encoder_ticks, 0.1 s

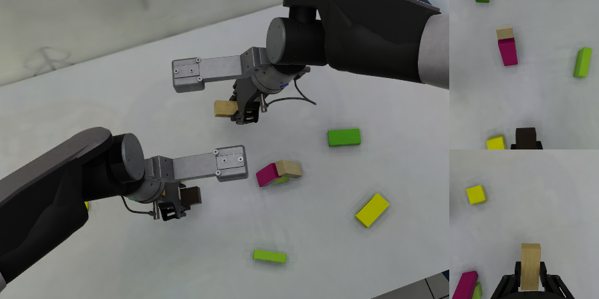R joints 97 31 -126 -84 71 36 26, 466 -93 78, 9 27 -96, 96 -29 1, 25. L joints -83 37 109 -101 -34 39 -44, 354 46 63, -6 -27 -96, -98 21 0, 27. Camera 164 38 980, 25 -9 -96, -34 -94 0
3153,2401,611,1092,2851,2453,2347,25,1108,2465,3287,902,1662,2487,1546,27

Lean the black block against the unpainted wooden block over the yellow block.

3113,2461,648,1049,2808,2376,2343,14,1137,2540,3265,921,1639,2373,1547,16
